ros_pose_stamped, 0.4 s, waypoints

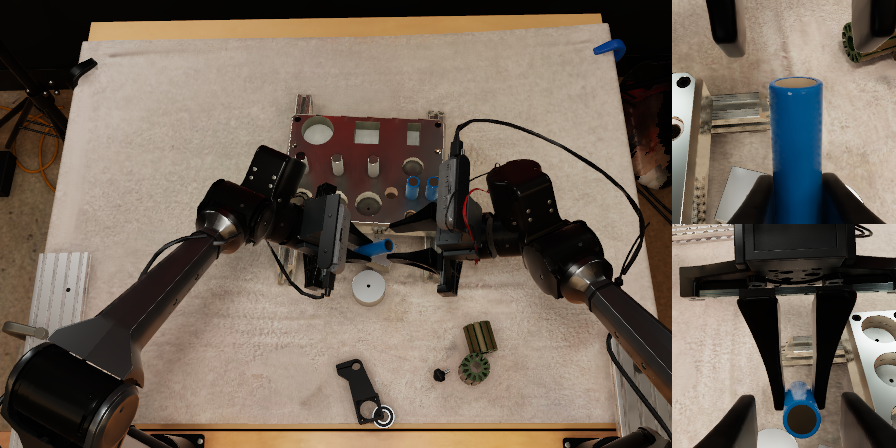R 271 -26 171, 9 89 -45, 99 -10 0, 35. L 278 23 121, -8 -75 -66, -99 11 -1, 18. Camera -22 7 992, 36 6 -93, 1 -100 -6
right_pose: {position: {x: 0.2709, y: -0.0262, z: 0.1714}, orientation: {x: -0.632, y: -0.570, z: -0.391, w: 0.351}}
right_gripper: {position: 0.0353}
left_pose: {position: {x: 0.2782, y: 0.0234, z: 0.1206}, orientation: {x: 0.607, y: -0.678, z: 0.279, w: 0.305}}
left_gripper: {position: 0.0180}

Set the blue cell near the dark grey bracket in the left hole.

right_pose: {position: {x: 0.2751, y: -0.0131, z: 0.1547}, orientation: {x: -0.637, y: -0.566, z: -0.389, w: 0.349}}
right_gripper: {position: 0.0362}
left_pose: {position: {x: 0.2772, y: 0.0214, z: 0.1241}, orientation: {x: 0.608, y: -0.673, z: 0.282, w: 0.314}}
left_gripper: {position: 0.0000}
